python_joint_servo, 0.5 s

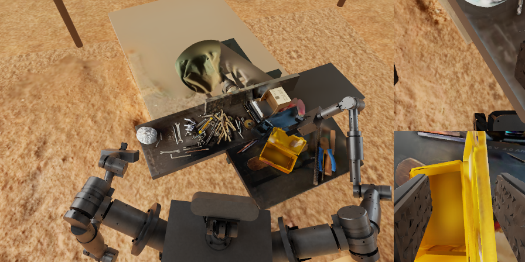R joints 135 -65 -81 -67 74 109 -40, 549 -345 170, 0 55 -84, 85 -44 -29, 38. L joints 94 111 -86 -137 6 94 -13, 365 447 119, 56 1 -83, 2 -100 0, 78. Camera -171 41 1240, 53 6 -85, 11 -99 0
right.servo_j([2.350, -1.136, -1.413, -1.173, 1.289, 1.899, -0.690])
right.gripper.move(0.038)
left.servo_j([1.643, 1.940, -1.509, -2.390, 0.102, 1.647, -0.224])
left.gripper.move(0.078)

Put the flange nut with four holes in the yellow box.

right.servo_j([2.207, -1.147, -1.340, -1.455, 1.263, 1.820, -0.493])
